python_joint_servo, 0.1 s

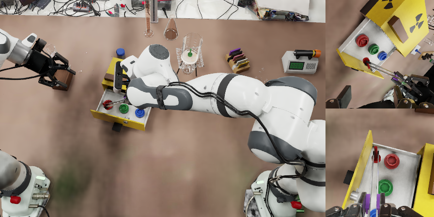R joints 83 26 -25 -106 39 145 -60, 326 112 199, -1 38 -93, 100 2 0, 22. L joints -22 -17 19 -148 -49 114 -4, 371 341 272, -14 -75 -64, 54 -60 59, 65. Camera -198 -30 1184, 44 -1 -90, 2 -100 2
right.servo_j([1.450, 0.451, -0.428, -1.850, 0.685, 2.538, -1.041])
right.gripper.move(0.022)
left.servo_j([-0.378, -0.289, 0.336, -2.585, -0.854, 1.989, -0.069])
left.gripper.move(0.065)

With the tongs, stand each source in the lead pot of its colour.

right.servo_j([1.452, 0.436, -0.429, -1.862, 0.684, 2.536, -1.042])
right.gripper.move(0.000)
left.gripper.move(0.064)
